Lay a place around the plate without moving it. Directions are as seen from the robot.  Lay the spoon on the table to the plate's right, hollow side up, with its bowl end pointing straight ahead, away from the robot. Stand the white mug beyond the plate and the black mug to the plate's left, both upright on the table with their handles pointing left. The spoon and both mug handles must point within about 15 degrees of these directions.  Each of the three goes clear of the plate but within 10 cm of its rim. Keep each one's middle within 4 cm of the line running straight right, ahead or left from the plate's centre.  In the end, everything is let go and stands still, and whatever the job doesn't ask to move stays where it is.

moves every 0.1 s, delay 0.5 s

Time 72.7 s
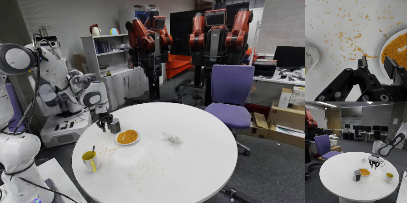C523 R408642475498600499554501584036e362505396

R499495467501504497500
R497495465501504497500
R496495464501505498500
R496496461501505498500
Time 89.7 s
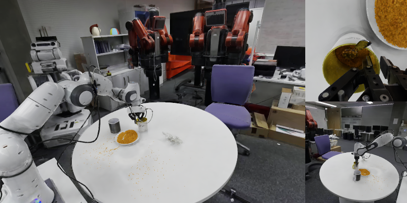C523 R455662523499600500400499493021e396553429

R499465499500500500515
R500454497495506501515
R498448494490512503505
R503454485486518503508
R508463480484522503506
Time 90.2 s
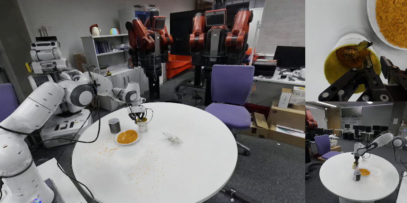C523 R456662523499600500400499494022e396552429

R509479480487520502508
R510492485490516502500
R508503490493512501500
R505507494494510501500
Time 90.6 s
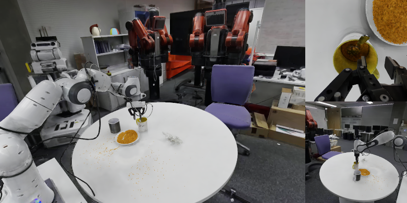C523 R457650522499600496400499498039e395550429

R503506495495509501500
R503503495495509501500
R503501495495509501500
R503501496496508501500
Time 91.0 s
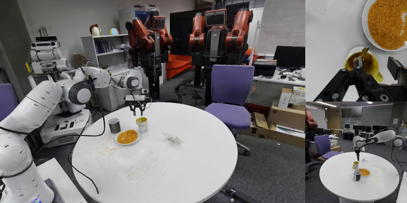C523 R459640516496599484401498513047e395551430

R501502499497506501500
R499503501498505501500
R498504501498505501500
R498504501498504500500
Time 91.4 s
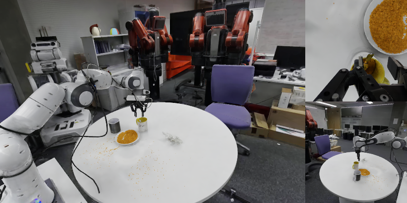C523 R462641513495598479402499520047e396555431

R497503501499504500500
R498502501499503500500
R499500501
hold
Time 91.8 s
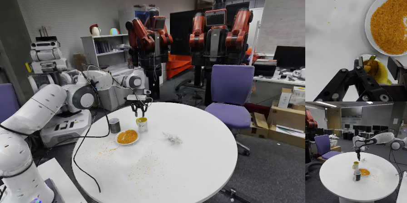C523 R463641512494597478402499522047e397558431

hold
hold
hold
hold
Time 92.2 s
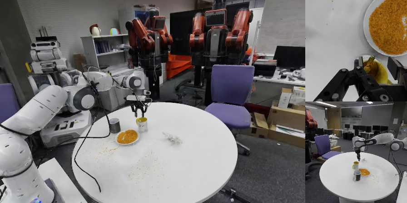C523 R462642512493597476403499525047e397560432

hold
R500507499
R499514499
R499519499
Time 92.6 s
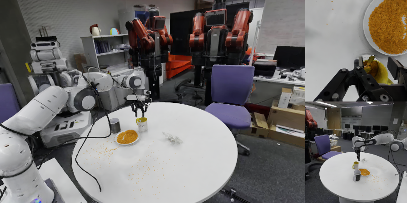C523 R462641513493597476403500526047e397562432

R500521499
R501520500
R501517501
R501514501
R501511501
R502508501
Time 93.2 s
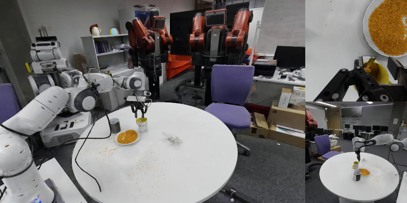C523 R462644512493597475403499526047e397563433

R502506501
R502505501502500499460
R501504502502500499460
R501503501502500499460
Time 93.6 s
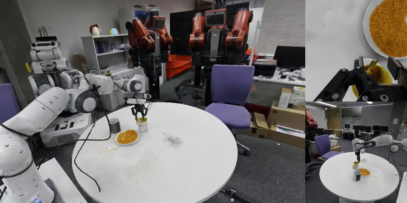C523 R461649512492597475403499526047e397564433

R501502501502500500466
R501502501501500500476
R500501500501500500487
R500501499501500500488e500494498
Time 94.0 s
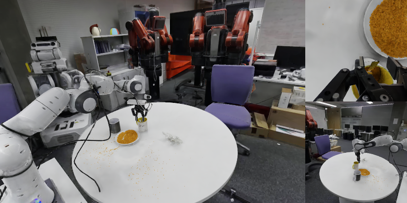C523 R462650512493597475403499526039e397565433

R500500499501500500488
R499500498500500500488
R499499498
R499499498
